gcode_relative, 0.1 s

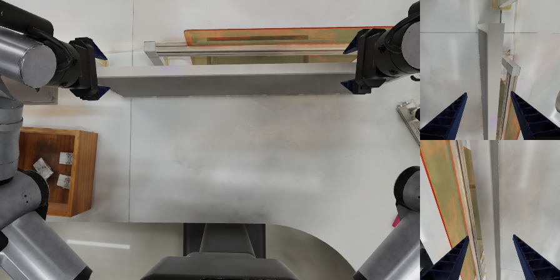R 523 -313 366, 18 2 -98, -98 2 -18, 72. L 512 297 375, 20 -5 -98, 98 5 20, 71. Camera 304 3 1011, 6 4 -100, 0 -100 -4

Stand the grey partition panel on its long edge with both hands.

T1 G91 G1 X-11.8 Y0.3 Z0.4 A0.0 B-1.9 C0.0 S72.1
T2 G91 G1 X-11.0 Y0.1 Z-0.4 A-0.1 B-1.6 C0.0 S72.5
